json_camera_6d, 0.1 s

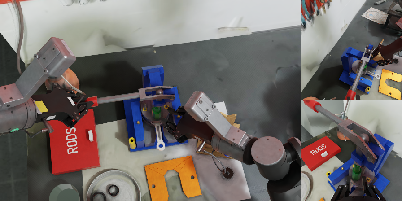R 44 38 807, -71 -27 65, 57 -76 31, 23. L -134 3 687, 54 -10 84, 58 76 -28, 11. Camera 918, 0 -36 -93
{"right": {"position": [0.044, 0.038, 0.807], "rotation": [-0.408, -0.592, -0.695, 0.572, -0.759, 0.311], "gripper": 0.023}, "left": {"position": [-0.134, 0.003, 0.687], "rotation": [0.611, -0.637, -0.469, 0.579, 0.764, -0.283], "gripper": 0.011}}

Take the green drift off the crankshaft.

{"right": {"position": [0.044, 0.038, 0.807], "rotation": [-0.407, -0.593, -0.695, 0.572, -0.759, 0.312], "gripper": 0.022}, "left": {"position": [-0.112, 0.025, 0.683], "rotation": [0.552, -0.623, -0.555, 0.603, 0.757, -0.250], "gripper": 0.020}}
